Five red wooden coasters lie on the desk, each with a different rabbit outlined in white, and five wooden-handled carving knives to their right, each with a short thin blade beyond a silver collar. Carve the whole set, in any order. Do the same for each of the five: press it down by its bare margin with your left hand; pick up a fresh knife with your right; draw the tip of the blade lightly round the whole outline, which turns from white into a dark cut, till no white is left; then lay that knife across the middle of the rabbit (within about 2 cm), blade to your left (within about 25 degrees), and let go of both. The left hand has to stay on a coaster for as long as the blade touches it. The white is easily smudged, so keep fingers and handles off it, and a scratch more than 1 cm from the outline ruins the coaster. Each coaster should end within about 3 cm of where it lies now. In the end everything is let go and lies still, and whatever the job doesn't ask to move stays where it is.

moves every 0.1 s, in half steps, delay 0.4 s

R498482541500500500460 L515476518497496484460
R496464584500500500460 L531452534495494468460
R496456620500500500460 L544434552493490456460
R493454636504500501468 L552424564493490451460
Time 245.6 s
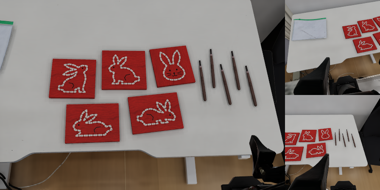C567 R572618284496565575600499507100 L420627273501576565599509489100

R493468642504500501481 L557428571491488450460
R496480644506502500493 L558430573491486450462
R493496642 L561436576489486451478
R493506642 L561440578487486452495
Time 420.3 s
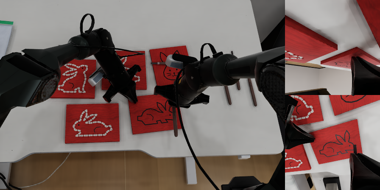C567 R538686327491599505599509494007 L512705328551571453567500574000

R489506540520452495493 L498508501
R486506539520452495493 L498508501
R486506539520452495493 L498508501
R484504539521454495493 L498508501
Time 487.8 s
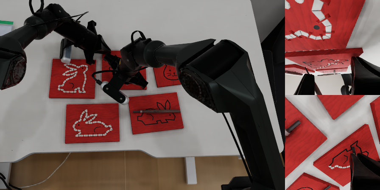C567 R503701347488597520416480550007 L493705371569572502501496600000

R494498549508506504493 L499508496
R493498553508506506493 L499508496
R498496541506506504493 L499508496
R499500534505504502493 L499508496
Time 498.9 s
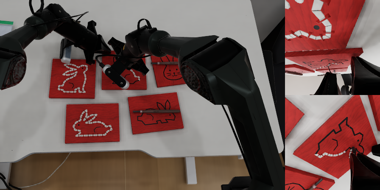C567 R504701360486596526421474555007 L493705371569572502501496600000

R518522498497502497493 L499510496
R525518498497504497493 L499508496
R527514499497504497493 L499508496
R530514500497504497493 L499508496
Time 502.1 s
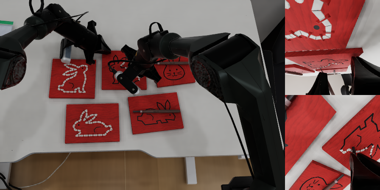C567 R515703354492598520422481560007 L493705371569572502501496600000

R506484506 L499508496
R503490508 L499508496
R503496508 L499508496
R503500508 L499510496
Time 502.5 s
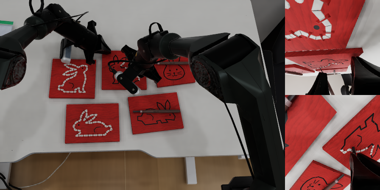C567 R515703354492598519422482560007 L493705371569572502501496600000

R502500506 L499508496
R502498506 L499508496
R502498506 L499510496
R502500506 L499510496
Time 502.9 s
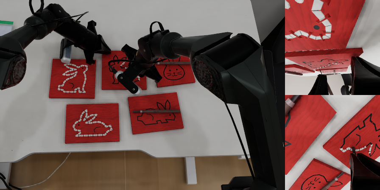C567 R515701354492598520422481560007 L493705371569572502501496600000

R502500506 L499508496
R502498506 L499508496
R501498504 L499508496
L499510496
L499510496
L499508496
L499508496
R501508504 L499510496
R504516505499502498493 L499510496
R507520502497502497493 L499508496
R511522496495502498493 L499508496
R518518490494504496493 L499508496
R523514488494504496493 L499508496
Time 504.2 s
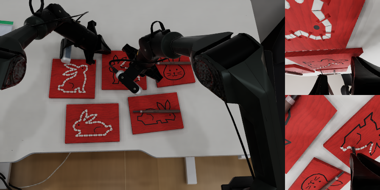C567 R516701354492598520422481560007 L493705371569572502501496600000

R525512487494504496493 L499510496
R529512486494504496493 L499508496
R524512485494504496493 L499510496
R521512486495504498493 L499510496
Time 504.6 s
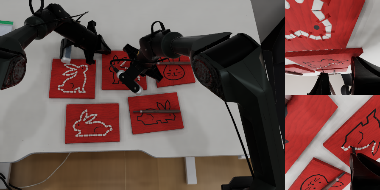C567 R516703355492598520423482561007 L493705371569572502501496600000

R515510488 L499508496
R511510490 L499508496
R506494494499502498493 L499508496
R501480497500500500493 L499510496
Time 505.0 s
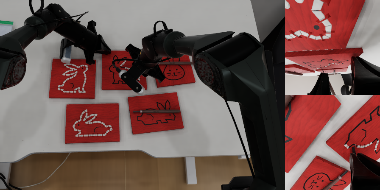C567 R518703355493598519423482562007 L493705371569572502501496600000

R501484496 L499510496
R499492498 L499508496
R501510496 L499508496
R502520493 L499510496
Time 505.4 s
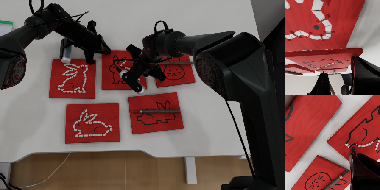C567 R519702355493598519423483562007 L493705371569572502501496600000

R502522489497500497493 L499508496
R505526483495500498493 L499508496
R505522479494500496493 L499508496
R507518476494500496493 L499508496
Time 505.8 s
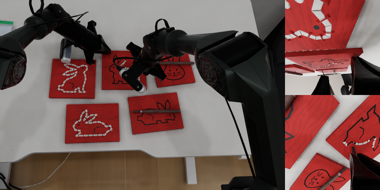C567 R519701355493598520424482562007 L493705371569572502501496600000

R506514475494500496493 L499510496
R506514475495500498493 L499510496
R505514473493498498493 L499508496
R505512471492498496493 L499508496
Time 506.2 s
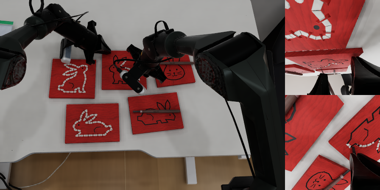C567 R519703354494598518423484562007 L493705371569572502501496600000

R505512473492498496493 L499510496
R506512475494500496493 L499508496
R505512477495500498493 L499508496
R503510480495500498493 L499508496
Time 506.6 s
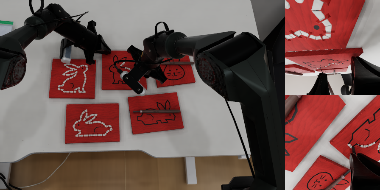C567 R520703354494598518423483562007 L493705371569572502501496600000

R501494485497500499493 L499510496
R498478488500500500493 L499508496
R483468512506500504493 L499508496
R467462539512500509493 L499510496
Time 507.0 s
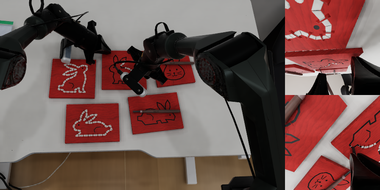C567 R520703353494598518423484562007 L493705371569572502501496600000

R460464554516500509493 L499510496
R460466554516500509493 L499508496
R465476546513500508493 L499508496
R477488525506500504493 L499510496
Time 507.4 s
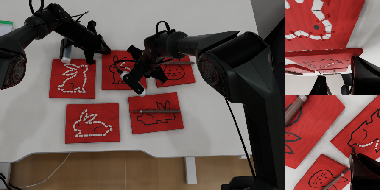C567 R519700354493598519423482561007 L493705371569572502501496600000

R483496517503500503493 L499508496
R486500514503500503493 L499508496
R484500514 L499508496
R484500514503500503493 L499508496
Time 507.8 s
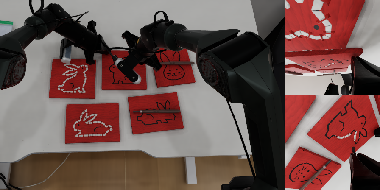C567 R514694363488595528424473559007 L493705371569572502501496600000

R486500514 L499510496
R487500511503500503493 L499510496
R486502509 L499508496
R486500509503500501493 L499508496
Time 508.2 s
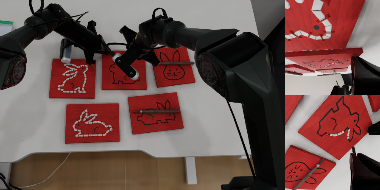C567 R512693366487594530425470559007 L493705371569572502501496600000

R490502508 L499508496
R492504501 L499508496
R495508498 L499510496
R494508496 L499508496
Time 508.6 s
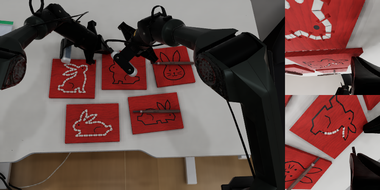C567 R510692368485594532425468558007 L493705371569572502501496600000

R494508496 L499508496
R494508496 L499508496
R497506497 L499510496
R499504498 L499510496
L499508496
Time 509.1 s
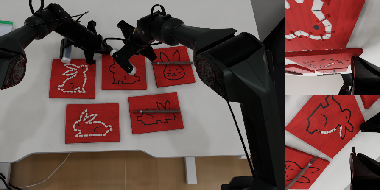C567 R510692369485593533425467558007 L493705371569572502501496600000

L499508496
L499510496
L499508496
L499508496
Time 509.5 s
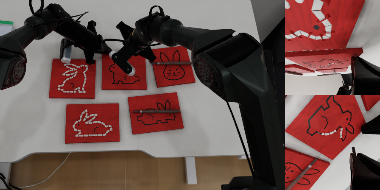C567 R509693369485593533425468558007 L493705371569572502501496600000

L499508496
R490514489497498499493 L499508496
R481526477495494498493 L499510496
R475536466492492496493 L499510496
R474540462490490497493 L499508496
R481534475495494498493 L499508496
R489528487 L499508496
R494520496 L499508496
R497512503 L499508496
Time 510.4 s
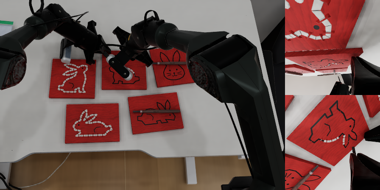C567 R507697365486594530423470557007 L493705371569572502501496600000

R498512507 L499510496
R496514508501500502493 L499510496
R500516506 L499510496
R506514506500502500493 L499508496
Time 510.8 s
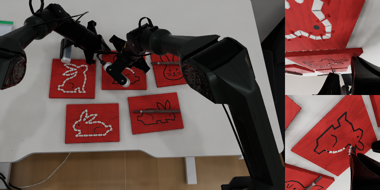C567 R505701362487595527421474556007 L493705371569572502501496600000

R512512504 L499508496
R517510505497504499493 L499508496
R519510506 L499508496
R522510507 L499510496
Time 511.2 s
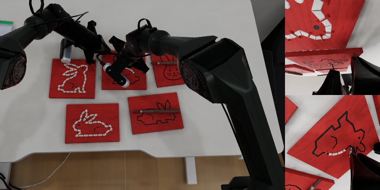C567 R505703363486595527421473556007 L493705371569572502501496600000

R522510507498504501493 L499510496
R520510508 L499508496
R518510509500504500493 L499508496
R519510510 L499508496
R517510511 L499510496
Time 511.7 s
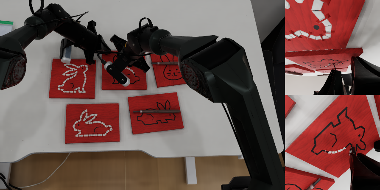C567 R506703364487595527422473557007 L493705371569572502501496600000

R517510511500504500493 L499510496
R517510511 L499508496
R519510510 L499508496
R516510509 L499508496
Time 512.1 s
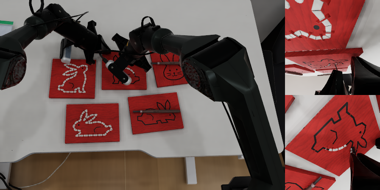C567 R507703365486595528423472558007 L493705371569572502501496600000

R515510505 L499508496
R513508502 L499510496
R511508500 L499508496
R506488500502500499493 L499508496
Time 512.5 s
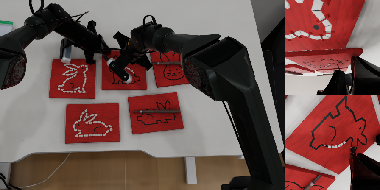C567 R508703367486595528424472558007 L493705371569572502501496600000

R502468499503500501493 L499510496
R501468485500498500493 L499508496
R500470477 L499508496
R499478473497496499493 L499510496
R499486473 L499508496
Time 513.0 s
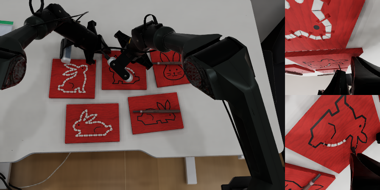C567 R508703367487595529424472559007 L493705371569572502501496600000

R494486483 L499508496
R493492487 L499510496
R493496492500498500493 L499508496
R493500492 L499508496
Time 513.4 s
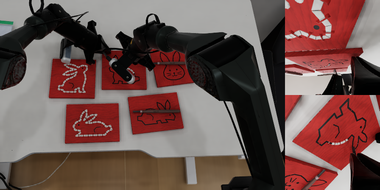C567 R510700364487595527424473559007 L493705371569572502501496600000

R492502494500498500493 L499508496
R494504496 L499510496
R497506497 L499510496
R495504498 L499508496
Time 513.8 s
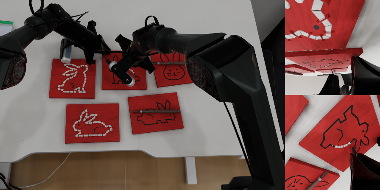C567 R509701362488596526423474558007 L493705371569572502501496600000

R496500499 L499508496
R494498500 L499508496
R494496500 L499510496
R494496502 L499508496
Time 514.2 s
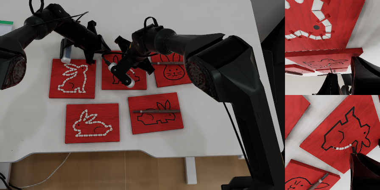C567 R509702361488596525422475558007 L493705371569572502501496600000

R494496502 L499508496
R496496501 L499508496
R497496503 L499510496
L499510496
L499508496
L499508496
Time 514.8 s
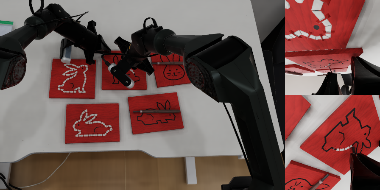C567 R509702361488596525422475558007 L493705371569572502501496600000

L499508496
L499508496
R500506500 L499508496
R500514500497500499493 L499510496
R505518496 L499510496
R509522490 L499508496
R516524484494500496493 L499508496
R522524479492502494493 L499508496
R525522481492502494493 L499510496
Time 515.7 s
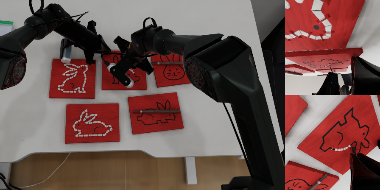C567 R508702362487596526422474558007 L493705371569572502501496600000

R525520481492502494493 L499508496
R526520478492502494493 L499508496
R528520477492502494493 L499508496
R530520477489502493493 L499508496
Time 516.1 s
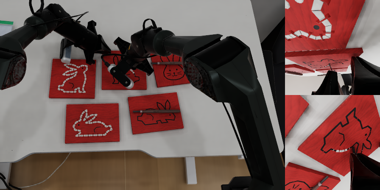C567 R509703361488596526422475558007 L493705371569572502501496600000

R530520477489502493493 L499510496
R533520478489504493493 L499508496
R534520475489504493493 L499508496
R536520475489504493493 L499508496
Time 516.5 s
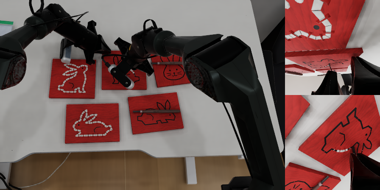C567 R509703361487596526422474558007 L493705371569572502501496600000

R535520473489504493493 L499510496
R533520473489502493493 L499508496
R531520474489502493493 L499508496
R531520472489502493493 L499510496
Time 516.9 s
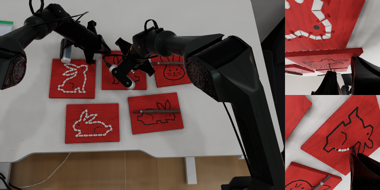C567 R510703361488596526423475558007 L493705371569572502501496600000

R530520470489502493493 L499508496
R532520470489502493493 L499508496
R530520470489502493493 L499508496
R529520468487502492493 L499510496
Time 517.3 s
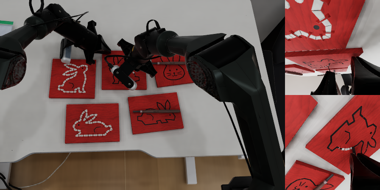C567 R512703360489596525423476559007 L493705371569572502501496600000

R527518467487500492493 L499508496
R528518465487500492493 L499508496
R529518462487500492493 L499508496
R527520463487502492493 L499508496
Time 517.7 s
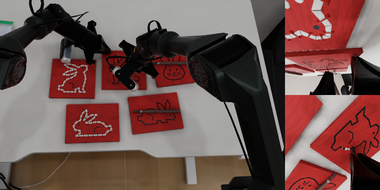C567 R513703359489596524423476559007 L493705371569572502501496600000

R527518463487502492493 L499510496
R524518466489500493493 L499508496
R523518469489500493493 L499508496
R520516474489500493493 L499508496
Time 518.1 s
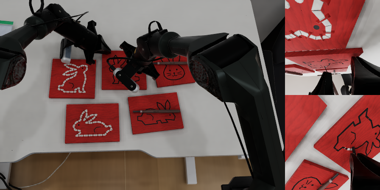C567 R514703357490597523423478559007 L493705371569572502501496600000

R517516477492500494493 L499510496
R516492479494500496493 L499508496
R515468482497500499493 L499508496
R524468483497502497493 L499508496
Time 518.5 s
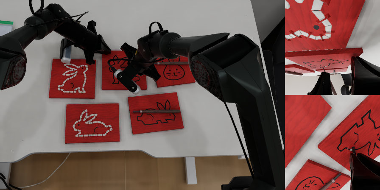C567 R514703356490597522423479560007 L493705371569572502501496600000

R528474490497504499493 L499508496
R527500493494506496493 L499508496
R527520493492504494493 L499508496
R519522493492504496493 L499510496
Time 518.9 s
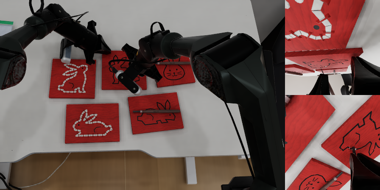C567 R515701355491597522422479560007 L493705371569572502501496600000

R514524493492502496493 L499510496
R512526492492502496493 L499508496
R510528492492502496493 L499508496
R512528487492502496493 L499508496
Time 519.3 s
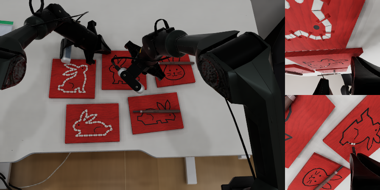C567 R517699355491597522423479561007 L493705371569572502501496600000

R514526485492500496493 L499508496
R515522478492500494493 L499510496
R517520471490500495493 L499508496
R517518469490500495493 L499508496
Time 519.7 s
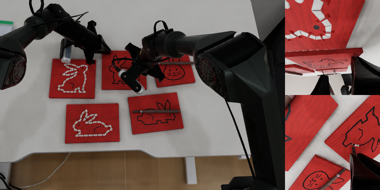C567 R518702355492598521423481561007 L493705371569572502501496600000

R516516467490498495493 L499510496
R516516467490500495493 L499508496
R517516469490500495493 L499508496
R514514474490500495493 L499510496
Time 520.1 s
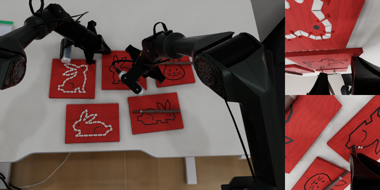C567 R518703354493598520423482561007 L493705371569572502501496600000

R513514476492500494493 L499508496
R510496480495500498493 L499508496
R509478482497500499493 L499508496
R493468509503500503493 L499510496
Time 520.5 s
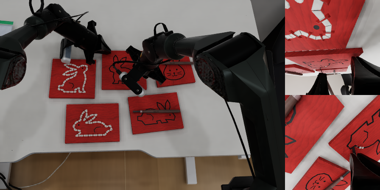C567 R519703353493598519423482561007 L493705371569572502501496600000

R475462538509500507493 L499510496
R467466552512500509493 L499508496
R467470552512500509493 L499508496
R474478541508500506493 L499510496
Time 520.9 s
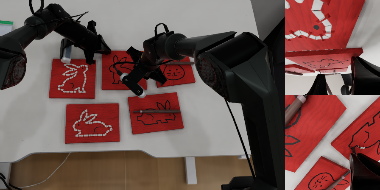C567 R519701352493598519423482561007 L493705371569572502501496600000

R488494519 L499508496
R491500512501500502493 L499510496
R493504509 L499508496
R491502512501500502493 L499508496
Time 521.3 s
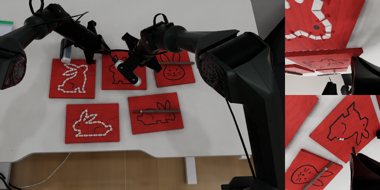C567 R513695362488595528424473559007 L493705371569572502501496600000

R493500511 L499510496
R494502508501500502493 L499508496
R494502508 L499508496
R494502508500500500493 L499510496
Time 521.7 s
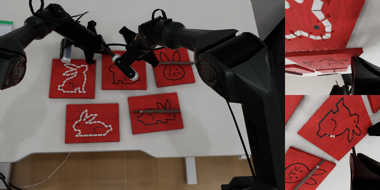C567 R511693365486594531425470559007 L493705371569572502501496600000

R493502509501500502493 L499510496
R497506503 L499508496
R499508498 L499508496
R502510495 L499508496
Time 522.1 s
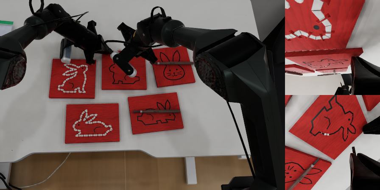C567 R510692368485593533425468558007 L493705371569572502501496600000

R502508495 L499508496
R502508495 L499508496
R502508495 L499510496
R502508495 L499510496
